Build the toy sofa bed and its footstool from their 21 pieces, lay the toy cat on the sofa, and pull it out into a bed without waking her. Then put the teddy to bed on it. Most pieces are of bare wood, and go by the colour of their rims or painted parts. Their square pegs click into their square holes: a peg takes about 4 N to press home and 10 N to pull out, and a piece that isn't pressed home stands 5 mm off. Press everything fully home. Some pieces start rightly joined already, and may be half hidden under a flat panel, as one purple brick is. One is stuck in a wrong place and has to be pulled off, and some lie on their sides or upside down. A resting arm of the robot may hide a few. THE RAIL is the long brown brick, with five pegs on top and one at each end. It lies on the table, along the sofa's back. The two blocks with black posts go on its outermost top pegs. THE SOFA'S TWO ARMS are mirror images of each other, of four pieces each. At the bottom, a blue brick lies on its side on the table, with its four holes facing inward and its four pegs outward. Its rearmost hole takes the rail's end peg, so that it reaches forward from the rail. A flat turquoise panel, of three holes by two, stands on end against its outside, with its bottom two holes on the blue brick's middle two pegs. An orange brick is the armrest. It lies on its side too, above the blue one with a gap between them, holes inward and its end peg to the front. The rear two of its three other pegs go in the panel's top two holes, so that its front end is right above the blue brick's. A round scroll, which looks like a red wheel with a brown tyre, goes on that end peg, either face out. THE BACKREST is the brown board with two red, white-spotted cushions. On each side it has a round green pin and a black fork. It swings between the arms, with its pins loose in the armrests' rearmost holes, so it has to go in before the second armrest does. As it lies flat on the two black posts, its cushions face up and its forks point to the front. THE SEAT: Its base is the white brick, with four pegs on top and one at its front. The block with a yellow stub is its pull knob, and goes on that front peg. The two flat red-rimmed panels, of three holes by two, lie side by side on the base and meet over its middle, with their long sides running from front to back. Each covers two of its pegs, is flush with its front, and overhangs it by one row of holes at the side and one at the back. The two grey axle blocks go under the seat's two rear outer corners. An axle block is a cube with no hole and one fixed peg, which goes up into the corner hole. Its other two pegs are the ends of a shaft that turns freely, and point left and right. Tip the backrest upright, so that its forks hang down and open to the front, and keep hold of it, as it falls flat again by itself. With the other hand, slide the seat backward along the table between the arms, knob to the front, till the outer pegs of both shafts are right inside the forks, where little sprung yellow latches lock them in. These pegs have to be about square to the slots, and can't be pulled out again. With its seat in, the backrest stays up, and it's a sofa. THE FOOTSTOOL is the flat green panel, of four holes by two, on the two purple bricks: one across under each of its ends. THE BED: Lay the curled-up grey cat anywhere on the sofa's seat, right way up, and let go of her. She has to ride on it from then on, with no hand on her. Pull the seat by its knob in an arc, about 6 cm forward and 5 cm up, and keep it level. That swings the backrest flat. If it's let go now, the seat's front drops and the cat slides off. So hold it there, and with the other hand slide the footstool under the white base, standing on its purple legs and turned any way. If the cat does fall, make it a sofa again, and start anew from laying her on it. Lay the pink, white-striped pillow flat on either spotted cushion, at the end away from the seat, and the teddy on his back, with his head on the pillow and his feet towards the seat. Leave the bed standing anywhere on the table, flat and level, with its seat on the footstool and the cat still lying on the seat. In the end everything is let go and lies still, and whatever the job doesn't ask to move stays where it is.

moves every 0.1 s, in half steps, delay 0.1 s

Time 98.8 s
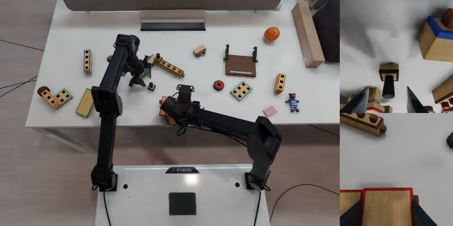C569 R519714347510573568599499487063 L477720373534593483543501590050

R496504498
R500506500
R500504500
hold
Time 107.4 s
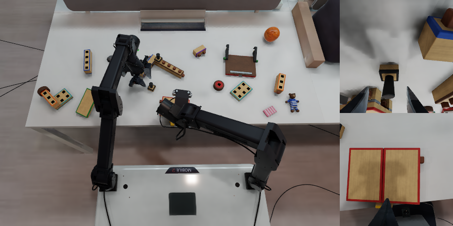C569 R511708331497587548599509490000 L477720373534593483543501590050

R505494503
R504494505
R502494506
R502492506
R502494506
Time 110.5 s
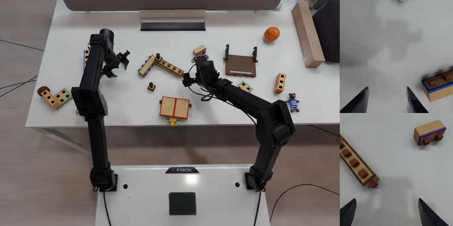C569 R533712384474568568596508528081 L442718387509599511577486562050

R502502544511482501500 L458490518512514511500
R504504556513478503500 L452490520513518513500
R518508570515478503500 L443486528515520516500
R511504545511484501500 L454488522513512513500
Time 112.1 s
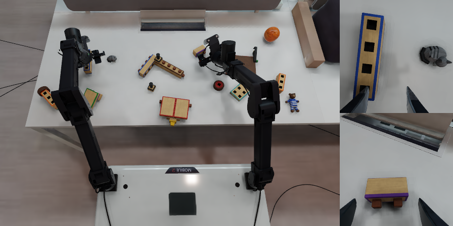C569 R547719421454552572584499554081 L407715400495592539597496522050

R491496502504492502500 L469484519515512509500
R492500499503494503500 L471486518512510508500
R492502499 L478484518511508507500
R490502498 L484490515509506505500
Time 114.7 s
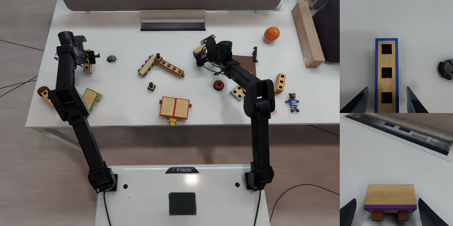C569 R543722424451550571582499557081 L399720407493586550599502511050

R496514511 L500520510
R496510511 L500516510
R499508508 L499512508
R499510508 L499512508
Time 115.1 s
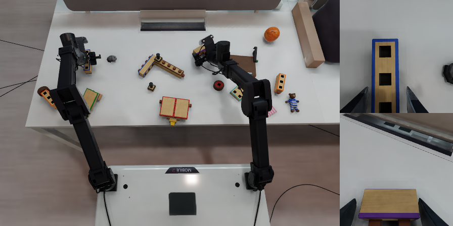C569 R541724426451550571582499557081 L399723409493587550599502511050

R499510511 L499514508
R499508508 L499512506
R501506504 L501508504
R503502503 L501504504
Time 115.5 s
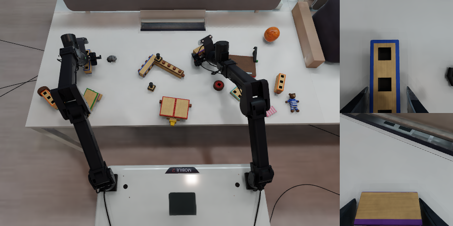C569 R541726427451550571582499557081 L399725410493586550599502511050

R504502502 L501504502
R504502502
R504502502
hold
R501500502499500498460 L500504500500500500460
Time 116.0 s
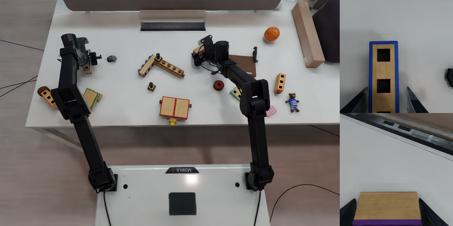C569 R541726427451550571582499557081 L399725410493586550599502510050

R501500502500500500460 L500502500500500500460
R500500500500500500460 L500502500500500500464
R500500500500500500460 L500502500499500498469
R500500500500500500460 L500502500499500498469
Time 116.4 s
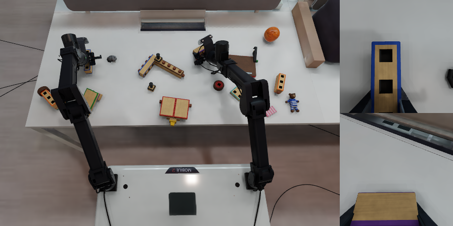C569 R541726428452551571582499557063 L399725410493586550599502511031

R500500500500500500460 L500502497500500500469
hold
hold
hold
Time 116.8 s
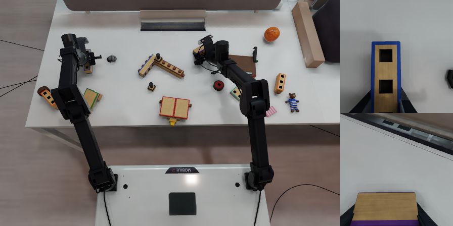C569 R541726428452551571582499557063 L399725410493586551599502511031

hold
R500480500 L496482495
R500458500 L494462492499498498490
R496434495502498496490 L478458469499486498490
R491410492505494493490 L464458452503476500490
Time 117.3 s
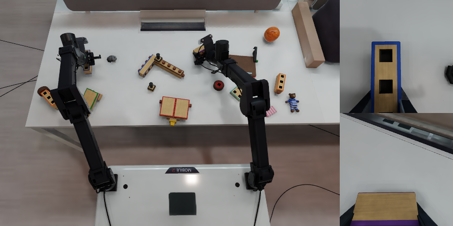C569 R541724427452552570583500556063 L398724408493588548599501512031

R491424495506494495490 L467464465504478502490
R483454485508490488490 L465468466508476504490
R477478475508486481490 L467476452508474504490
R473480473509484480490 L464476449505472503490
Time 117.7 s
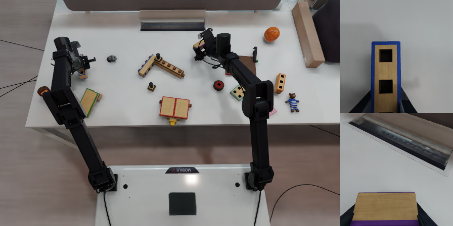C569 R539714426452553570580494560063 L394721398488588545597500526031

R470474473511482478490 L455474451507470505490
R474476474512482477490 L456476445508470504490
R477482475511482478490 L460478447507472505490
R474484474511482478490 L457476450507470505490
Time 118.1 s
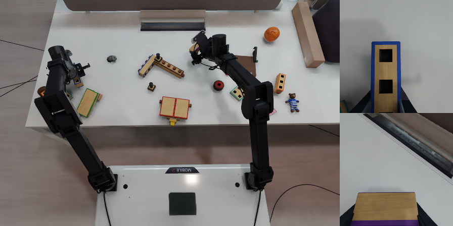C569 R534712421451556567571480568063 L387720385480589542590501543031

R475482472511482478490 L457476447507470505490
R476480473511482478490 L459478446507472505490
R472480471512480477490 L458480444507470505490
R471484467513478474490 L459482443507470505490
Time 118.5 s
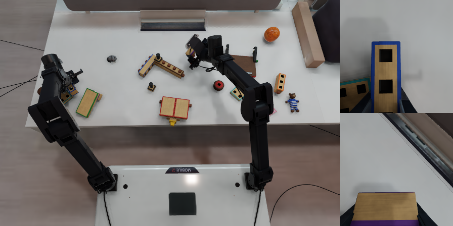C569 R529711416451559565559468574063 L381719373472588538581501558031

R477486475511482481490 L467484462504478505490
R476484473512480480490 L475496479504484505490
R472482469514476476490 L483512483504488505490
R466482464516472472490 L487506490504492505490
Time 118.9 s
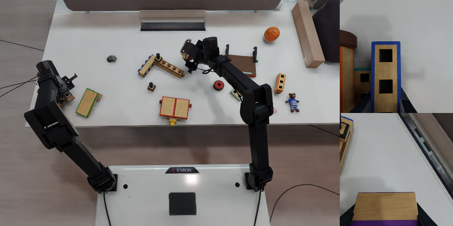C569 R524710410451561562544456578063 L376720365467588534574501568031

R462482459515472470490 L486490501505494506490
R466486461515472470490 L490490500504496505490
R469486461515472470490 L491490502
R469486461516470472490 L491490502
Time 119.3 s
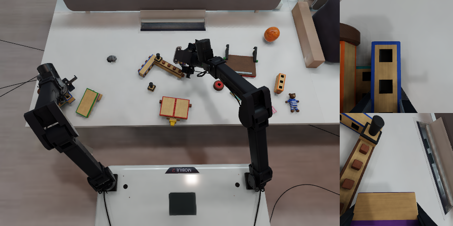C569 R516709403451565558520443580063 L376721364466588534572500569031

R466486461516470472490 L491490502
R466488461516470472490 L494490502
R466488461516470472490 L495490504
R469488461516470472490 L495494504
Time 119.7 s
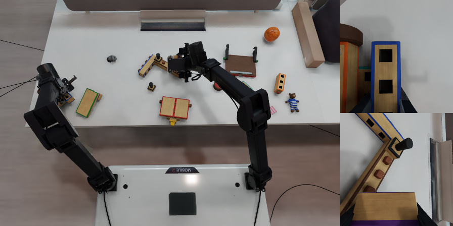C569 R509708396452569555494435576063 L375721364465587534571501570031

R470490463516470472490 L497496503
R470490463517470473490
R467490462516468475490
R467488462516468475490
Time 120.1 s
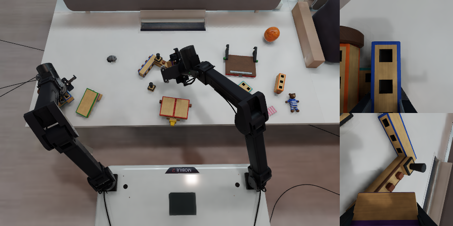C569 R503708389454572552469432566063 L375720364464587535571501570031

R468490464516468475490
R468488464516468475490
R468488464517468476490
R468490464517468476490
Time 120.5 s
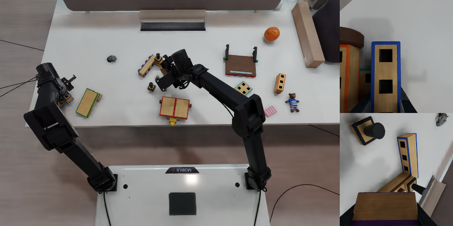C569 R496709382455575548446434552063 L374720364464587535571501570031

R468490464516468475490
R470490465516468475490
R468496464517468476490
R471504464516468475490
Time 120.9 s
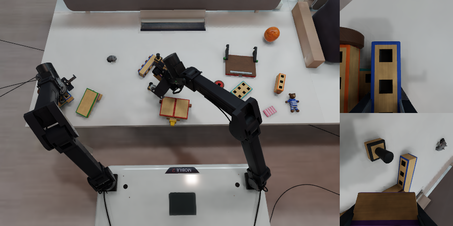C569 R489707375456577547428439532063 L374720364464587535571501570031

R470506465514466473490
R470506465513466474490
R471508464513466474490
R471508464514466476490
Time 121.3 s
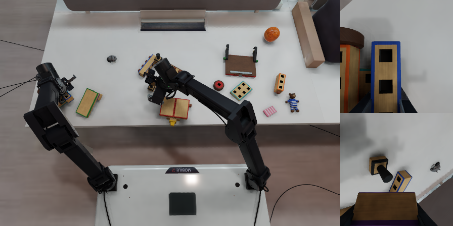C569 R483708368458579544415449510063 L374720364464587535571501570031

R471508464514466476490
R471506464514466476490
R471506464516466475490
R471508464516466475490
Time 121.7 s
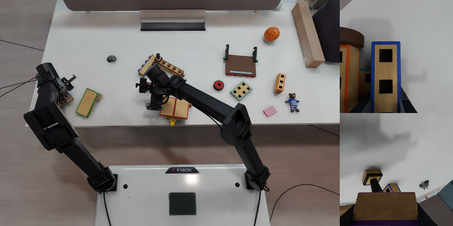C569 R477710361459581542409461487063 L374720364464587535571501570031

R471510464514466476490
R472508466514466476490
R474508467514466476490
R472508466514466476490
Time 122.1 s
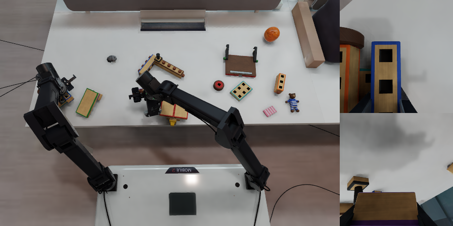C569 R470711354461583541410475464063 L374720364464587535571501570031

R474510464514466476490
R476514463513466474490
R477518465513466474490
R484534474507474477490
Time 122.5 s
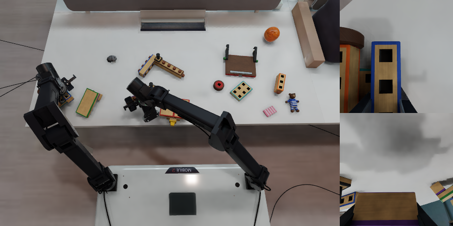C569 R464713348463584540418491444063 L374720364464587535571501570031

R495544484502484480490
R501544492500490484490
R503526495501494489490
R502518496502496493490
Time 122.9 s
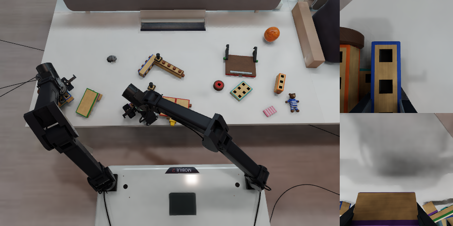C569 R462721345468587537424499436063 L374720364464587535571501570031

R502518499
R503522500
R506520501
R504518502
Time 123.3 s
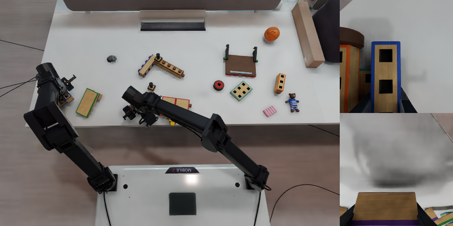C569 R462724344469587537424501435063 L374720364464587535571501570031

R504514502
R504510502
R504508502
R504506502
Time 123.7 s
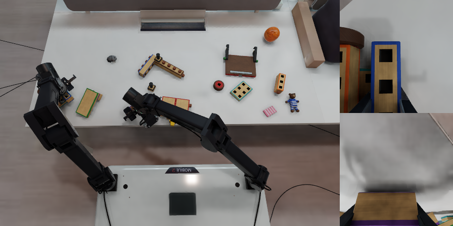C569 R462726344469587537424501435063 L374720364464587535571501570031

R504508502
R504508502
R506506501
R506504501
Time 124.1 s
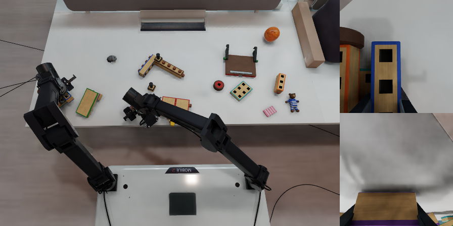C569 R462727344468587537424500435063 L374720364464587535571501570031

R506502501
R506502501
R506500501
R506500501
R504502499
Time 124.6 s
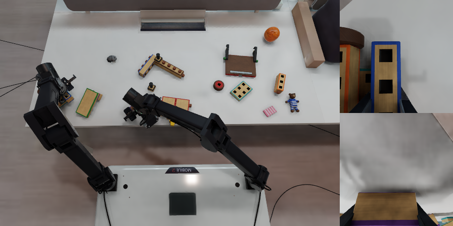C569 R462727344469587537425501434063 L374720364464587535571501570031

R503500500
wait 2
R503502500499502498520 L503502500
R503500500499502498520 L504506502
R500500500500500500516 L503506503
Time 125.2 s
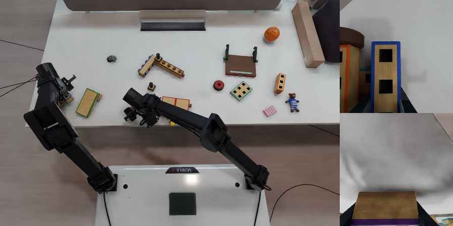C569 R463727345470588537425502434072 L374720364464587535571501570031

R496502498 L503508503497500500490
R499486493 L503510500
R504468489 L506514498
R507454484 L507516497496502498490
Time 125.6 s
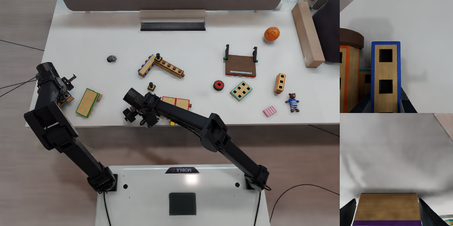C569 R463727344471588537425503434082 L375720364464587535571502570031

R507446484 L509516498
R510450484 L504514499
R513454484 L500512500
R512470493495508504468 L496512495
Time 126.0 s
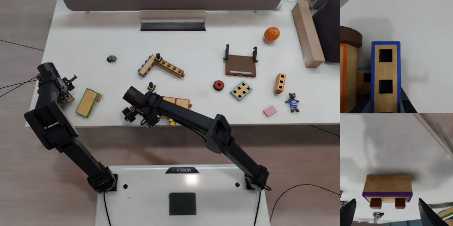C569 R465719342470588537425502434082 L375721364464587534571502570031

R507484499494514505468 L497510493
R507494505489520509481 L502508493
R508494509486526511500 L509508495
R509498511484532513500 L509510498
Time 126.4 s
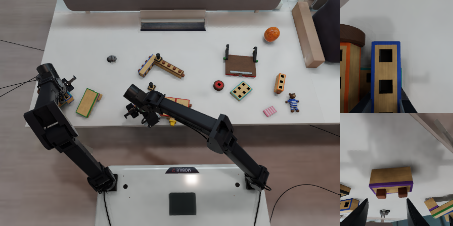C569 R466716342470588537419497442050 L374721363464587533571502571031

R509500511483534514500 L507512502
R508502509480536513500 L504514505
R509502511478536515500 L504516505
R509502508480536513500 L502518506502500499490
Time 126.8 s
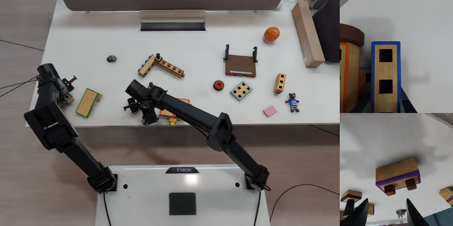C569 R468715346471589535409486462050 L374721364464587534571502571031

R509502508480536513500 L502518506
R508502507481536515500 L512532493493502495490
R509502508480536516500 L522548477487502490490
R508500509480536516500 L529560466480502485490
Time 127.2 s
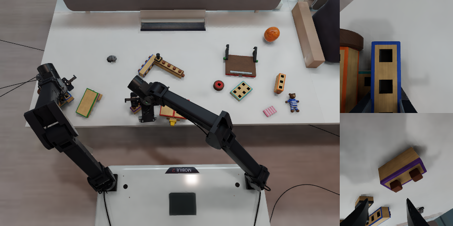C569 R470715348472590533404476485050 L374721365463586535571502571031

R508498509481536518500 L537572457475502482490
R508500509481536518500 L543582448472502479490
R505498509482536519500 L546592440468502477490
R503492510484536521500 L545590441468504477490
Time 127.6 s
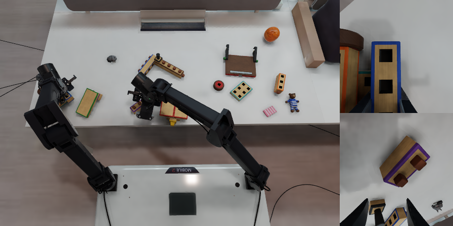C569 R472716351471591530406467511050 L374721365462586535570502571031

R503490510484536521500 L543586442468504477490
R503486510484536521500 L544586444468504477490
R503486510484536521500 L544586444468504477490
R503486510482536522500 L544586444471504477490
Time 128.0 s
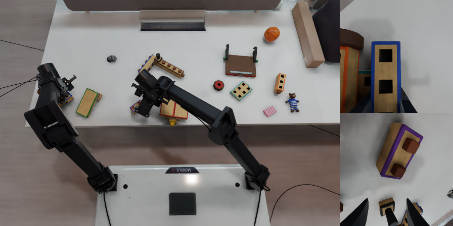C569 R474717354469591528415460535050 L374721365462586535570502571031

R503486510481536521500 L544586444471504477490
R504486512481534521500 L544586444471504477490
R503486510482534519500 L544586444468504477490
R503488510481536518500 L544586444468504477490
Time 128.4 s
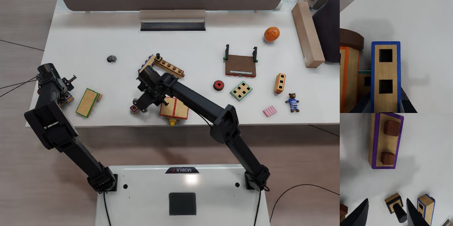C569 R476716357467590526430457558050 L374721365462586535570502571031

R502488509479536519500 L544586444471504477490
R503490510479536519500 L544586444471504477490
R503494510479534519500 L544584446471504477490
R503494510479534519500 L544586444468504477490
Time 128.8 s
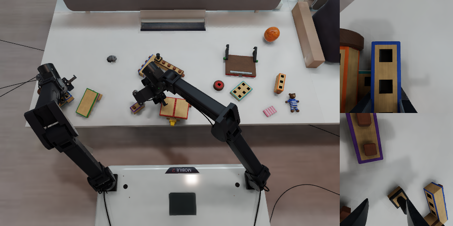C569 R478715360464590525450459576050 L374721365462586535570502571031

R503494510479534519500 L544586444468504477490
R503494510481536518500 L544586444471504477490
R503492510481536518500 L544586444471504477490
R502490509481536521500 L544586444471504477490
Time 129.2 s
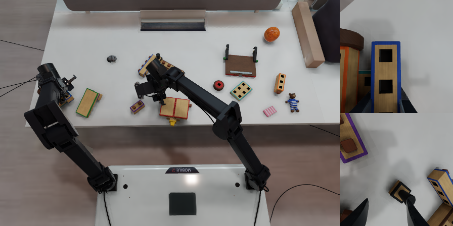C569 R480715362462590524472465589050 L374721365462586535570502571031

R503488510481534521500 L544586444468504477490
R503486513481534521500 L544584444468504477490
R500482513481534521500 L544586444471504477490
R502484512481536518500 L544586444471504477490
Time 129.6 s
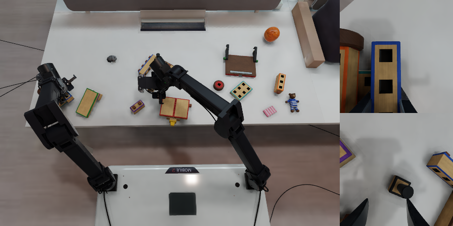C569 R482716365460589522497474597050 L374721365462586535570502571031

R502484512481536518500 L544586444471504477490
R502486512478534518500 L544586444468504477490
R502488512478534518500 L546586445468504477490
R502496509478532515500 L544586444468504477490
